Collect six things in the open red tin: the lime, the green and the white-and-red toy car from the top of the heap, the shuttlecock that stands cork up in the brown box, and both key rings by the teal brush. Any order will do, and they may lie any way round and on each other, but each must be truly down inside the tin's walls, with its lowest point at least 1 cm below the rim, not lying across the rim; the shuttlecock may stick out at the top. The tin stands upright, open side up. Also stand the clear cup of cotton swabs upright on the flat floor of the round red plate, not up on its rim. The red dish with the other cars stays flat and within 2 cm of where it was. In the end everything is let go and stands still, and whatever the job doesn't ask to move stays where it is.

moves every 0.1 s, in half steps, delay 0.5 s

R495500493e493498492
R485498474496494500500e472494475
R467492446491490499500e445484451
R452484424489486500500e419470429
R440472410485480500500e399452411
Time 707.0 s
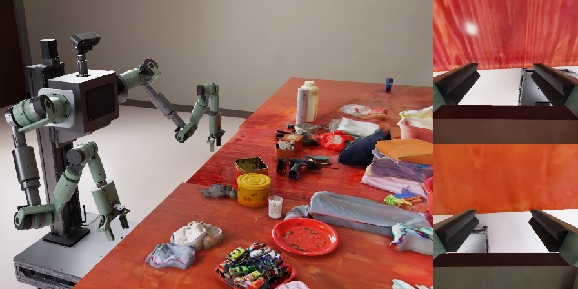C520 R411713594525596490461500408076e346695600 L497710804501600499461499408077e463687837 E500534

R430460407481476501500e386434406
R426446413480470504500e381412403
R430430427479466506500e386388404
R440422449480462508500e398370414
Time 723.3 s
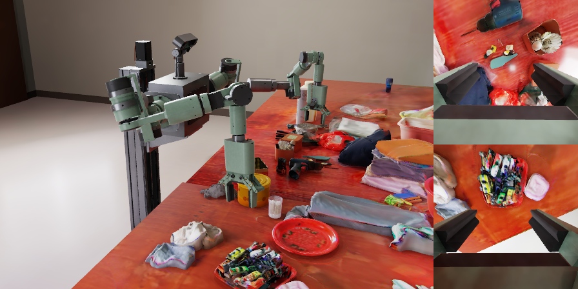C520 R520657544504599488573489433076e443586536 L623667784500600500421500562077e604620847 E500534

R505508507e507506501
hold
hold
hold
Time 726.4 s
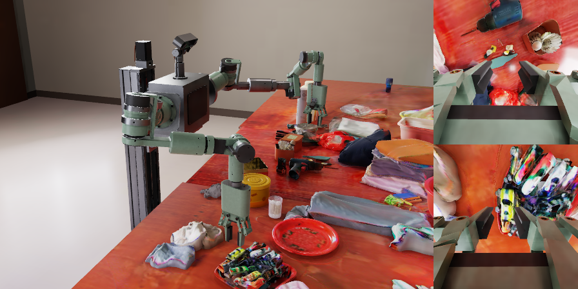C520 R513696559500600500579500439034e442595533 L623667784500600500421500562043e604620847 E500534

R502576495e516526498
R497538499e508514499
R497510499
hold
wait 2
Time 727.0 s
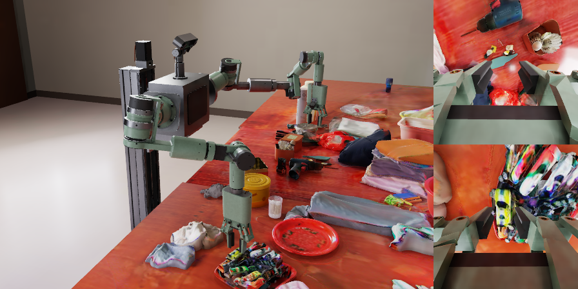C520 R514703558501600500579499439034e443596533 L623667784500600500421500562043e604620847 E500534

R500500500501498502466
R501500502501500502466
R499500503500500500476
R500500500500498500479
R500500500500500500479
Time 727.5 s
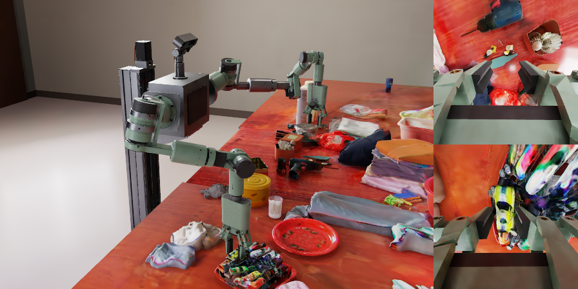C520 R513707558500600500579500439034e444598533 L623667784500600500421500562043e604620847 E500534

R500500500500500500479
hold
hold
hold
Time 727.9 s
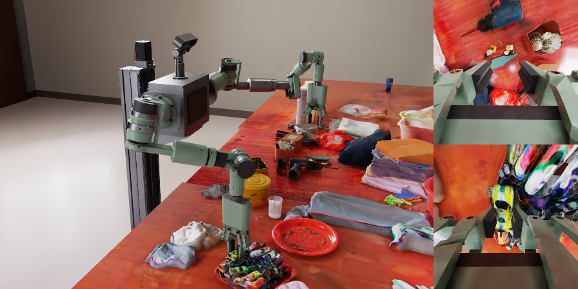C520 R513707557500600500579500439022e445598533 L623667784500600500421500562043e604620847 E500534

hold
R502484499e496496500
R506442500e492488501
R510396498e486480502
R504376498e482476503
R496384502e482478503
R494420502e486486502
R496468502e494494500
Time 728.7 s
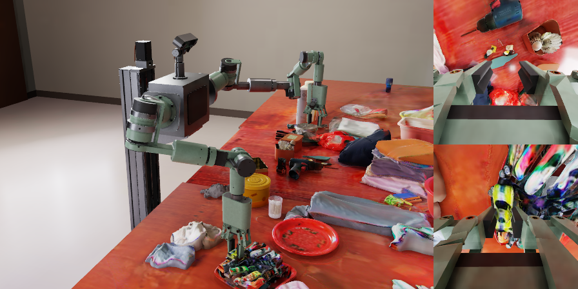C520 R514702557499600500579500439022e444597533 L623667784500600500421500562043e604620847 E500534

R500494500
hold
hold
hold
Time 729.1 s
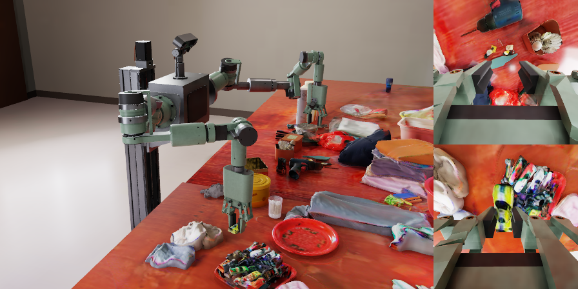C520 R514681557500600500579500439022e442593534 L623667784500600500421500562043e604620847 E500534

R507502506502496499490e504502500
R525506524504486498490e524506501
R548510549505472496490e551514503
R570512577506458493490e574520506
R587514607508448493490e599526514
R596516634511438491490e616528524
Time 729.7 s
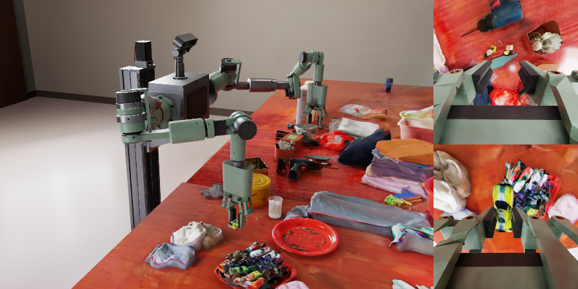C520 R514678557500600500580500440022e442593534 L623667784500600500421500562043e604620847 E500534

R596516660513428488490e627532536
R592510683512422487490e635532551
R583508708513416484490e643532569
R567504727515414483490e641532585
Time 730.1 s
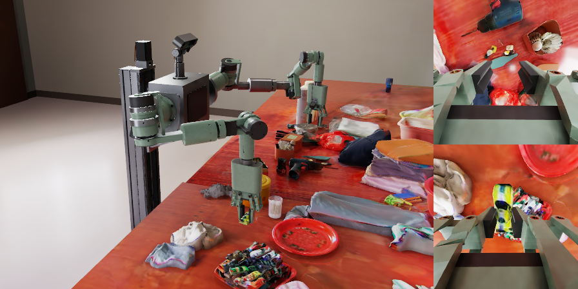C520 R527681573503600505594499466022e456597536 L623667783500600500421500562043e604620847 E500534

R546500738515412483490e637530602
R522496744514412481490e627528614
R499490745516414481490e614524624
R476488732516418481490e598520628
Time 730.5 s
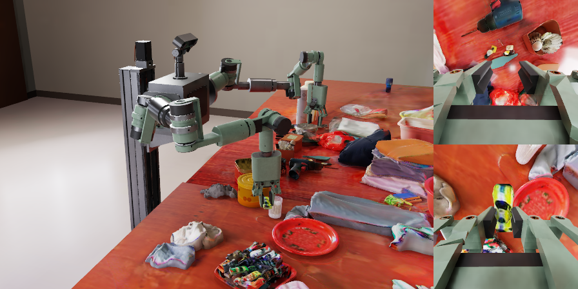C520 R547683611507598518596489524022e483603547 L623667783500600500421500562043e604620847 E500534

R457486716514424481490e581516629
R443486698515430483490e565514627
R434486678513438484490e551514620
R433486648512448487490e537510606
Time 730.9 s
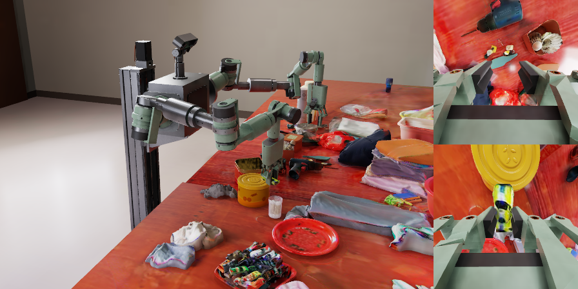C520 R553682662503595532559472576022e509609569 L623667784500600500421500562043e604620847 E500534

R439488616511456489490e524506585
R450492585508468493490e516506565
R470496549505484496490e509504537
R488498518502494499490e503500514
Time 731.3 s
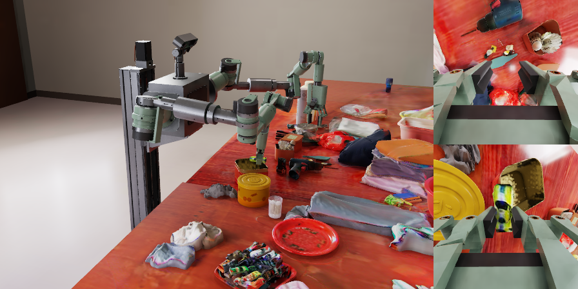C520 R543680701496591542513459590022e524612592 L623667784500600500421500562043e604620847 E500534

hold
hold
hold
hold
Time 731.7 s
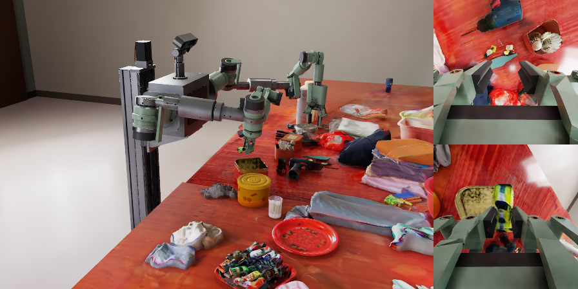C520 R531677724490588546483453587022e529613608 L623667784500600500421500562043e604620847 E500534

R515538509e499534509
R541626526e494608528
R540696534500498500490e481660542
R518668523e475632534
R502576510e485558517
R499514503
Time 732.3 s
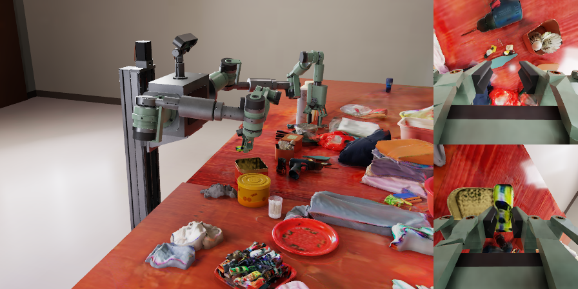C520 R533679725491588547482452586022e528620611 L623667784500600500421500562043e604620847 E500534

hold
hold
hold
R500502500500500500515
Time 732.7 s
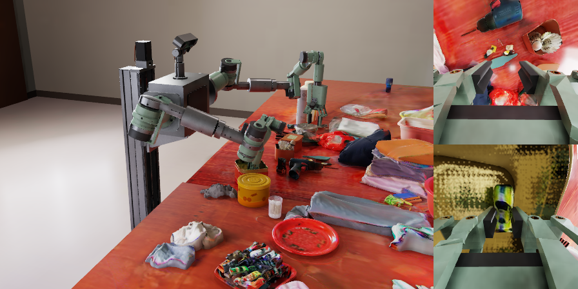C520 R539709729490588546482453587022e526639616 L623667784500600500421500562043e604620847 E500534

R500500500500500500515
R500500500500500500514
R500502500500500500507
hold
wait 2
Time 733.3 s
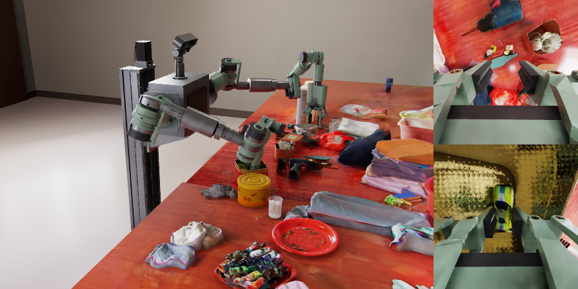C520 R539710730490588546482453586026e526640616 L623667784500600500421500562043e604620847 E500534

hold
hold
hold
hold
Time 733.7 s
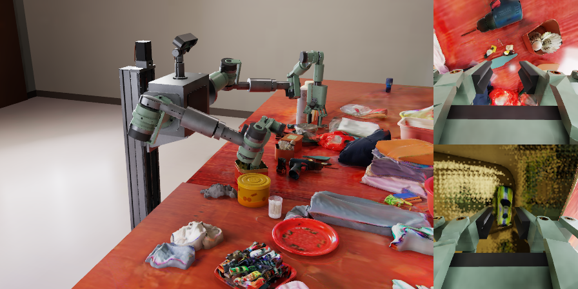C520 R539710730490588546482453586034e526638616 L623667784500600500421500562043e604620847 E500534

R506448498e509472501
R511336489501502502500e523414497
R503256481500500500500e526370496
R491304478e516392498
R493412488e506450498
R498486496
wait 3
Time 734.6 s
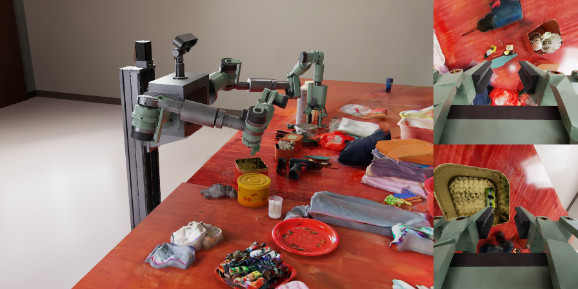C520 R539675728490588546482452586034e529624616 L623667784500600500421500562043e604620847 E500534

R502502495e498500496
R509506485499508503500e497500488
R520510470496516506500e497500477
R531514453494524507500e495500465
R536518440493532509500e492500454
R543522424492540512500e488500444
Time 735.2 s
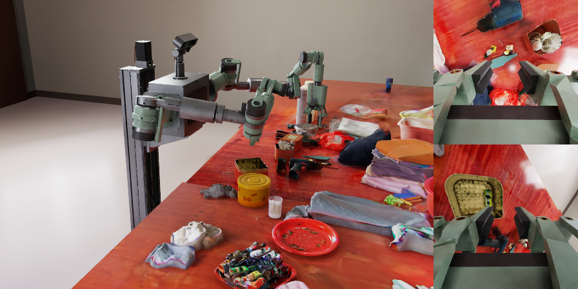C520 R538668727490588546481453586034e530618616 L623667784500600500421500562043e604620847 E500534

R547524408491546515500e484498433
R548526396491550515500e479498428
R548530383490556517500e473498423
R543532372490562517500e467496419
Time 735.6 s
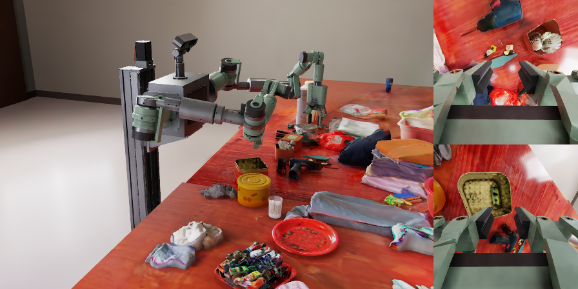C520 R543671719492589545497455589034e529618610 L623667784500600500421500562043e604620847 E500534

R539532363490566517500e461494414
R534532355490568519500e455492415
R526532347490570519500e450490415
R516530338490574517500e441488414
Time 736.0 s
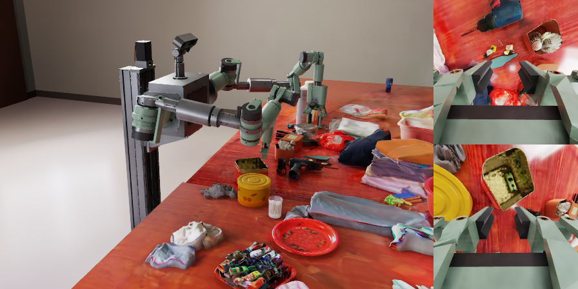C520 R554677696498592539540464585034e524617594 L623667784500600500421500562043e604620847 E500534

R505530338490574517500e438488417
R496528337490574517500e434486423
R487524335490576517500e429484425
R476522339491574515500e425484431
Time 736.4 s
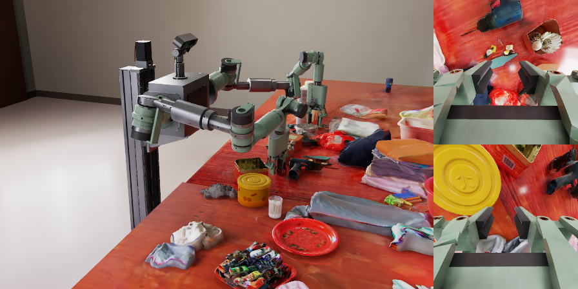C520 R561683669503595533577477559034e517616578 L623667784500600500421500562043e604620847 E500534

R467520345490572513500e422482437
R461516350490572513500e423480443
R455512358492570512500e423480449
R448512366491566510500e421480454
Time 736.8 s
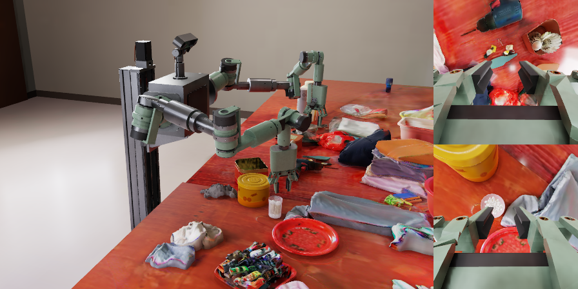C520 R562690630506597522600494500034e501612559 L623667784500600500421500562043e604620847 E500534

R447510379492560507500e427480463
R446506394492554507500e433482469
R447504407492550507500e441484477
R452502418493544505500e444484480
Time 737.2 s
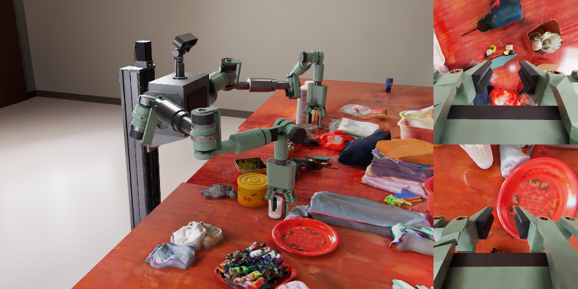C520 R555693602506599513588501453034e487609547 L623667784500600500421500562043e604620847 E500534

R458500433495536504500e453486485
R464500448497528503500e463488489
R474500463496520502500e473492492
R485500480498512501500e486496497
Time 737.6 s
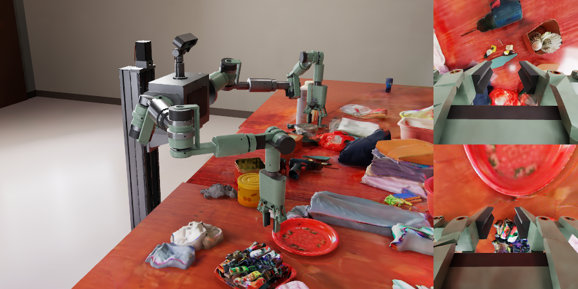C520 R542695574503600504555502417034e471605539 L623667784500600500421500562043e604620847 E500534

R495500493e496498500
hold
hold
hold
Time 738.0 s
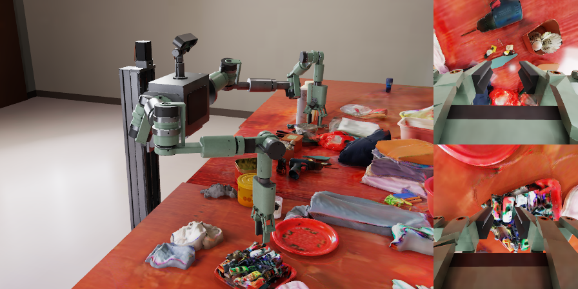C520 R535695563501600501537500407034e463602536 L623667784500600500421500562043e604620847 E500534

hold
R502524499e504510500
R501570497e509526501
R497578497e507530501
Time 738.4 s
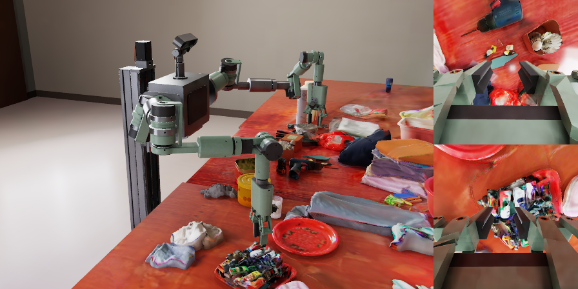C520 R533695561501600500533500406034e461603536 L623667784500600500421500562043e604620847 E500534

R496540500e504516500
R498510501
hold
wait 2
R502502499500500500466
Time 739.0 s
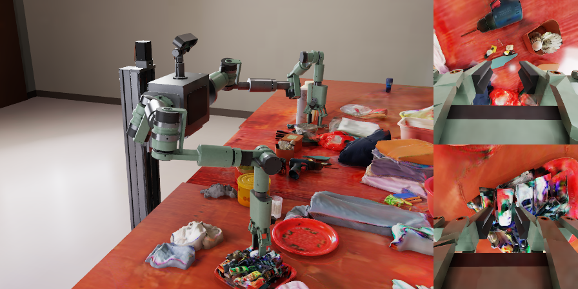C520 R532707561500600501533501406034e461606536 L623667784500600500421500562043e604620847 E500534

R500502500500502500466
R500500500500500500476
R502500499500500500479
R500500500500500500479
R500500500500500500479
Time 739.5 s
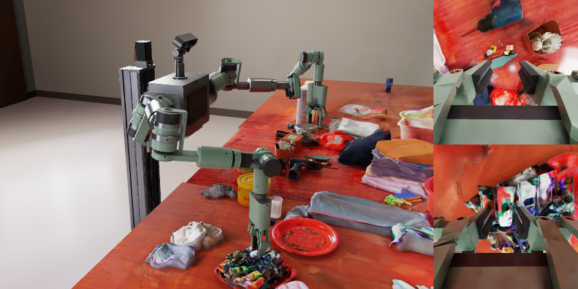C520 R532707561500600501533501406029e461606536 L623667784500600500421500562043e604620847 E500534

hold
hold
hold
hold
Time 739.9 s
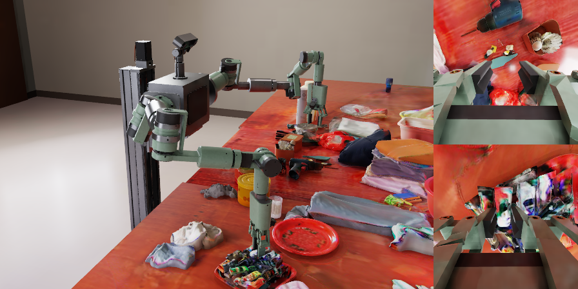C520 R532707561500600501533501405022e461605536 L623667784500600500421500562043e604620847 E500534

R504464498e500490500
R508386499e496468502
R504328500e493452503
R496360502e492460501
R496436502e496482502
R500488500
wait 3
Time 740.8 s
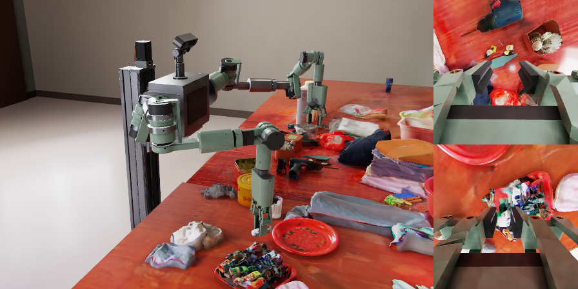C520 R534679561501600500532500405022e461600536 L623667784500600500421500562043e604620847 E500534

R505502507e507502501
R521504526e526506506
R543508554504502498490e551512514
R561510581506502498490e573518524
R573510610506502498490e592522536
R580512638507502497490e609524550
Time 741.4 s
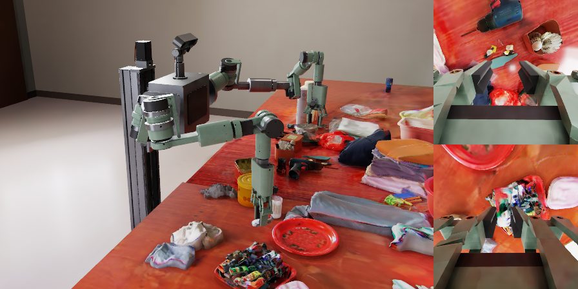C520 R533678561501600500532500405022e463599537 L623667784500600500421500562043e604620847 E500534

R583512665508500499490e621524567
R579508688508500499490e628522586
R566506704508502499490e624522603
R549504720509502501490e619520617
